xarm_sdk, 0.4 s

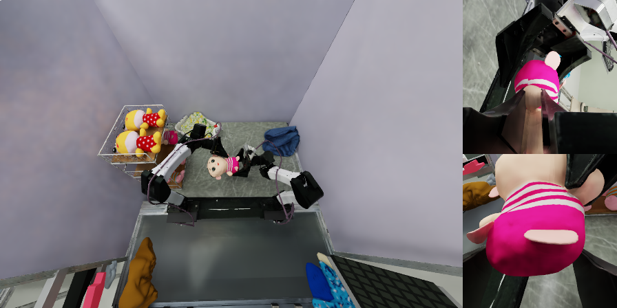R 167 -16 252, -17 98 10, 96 19 -21, 86. L 221 22 303, -11 -95 -29, -47 -21 86, 17. Camera -174 10 971, 52 -2 -86, -2 -100 1
right.set_servo_cartesian([167.2, -16.4, 252.0, -65.1, -76.4, -14.4])
right.set_gripper_position(844)
left.set_servo_cartesian([221.3, 21.9, 303.3, 108.9, -25.2, -14.7])
left.set_gripper_position(171)

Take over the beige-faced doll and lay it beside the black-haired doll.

right.set_servo_cartesian([169.7, -15.2, 263.3, -61.9, -77.2, -17.4])
right.set_gripper_position(847)
left.set_servo_cartesian([221.0, 22.0, 302.2, 108.9, -25.0, -14.7])
left.set_gripper_position(0)
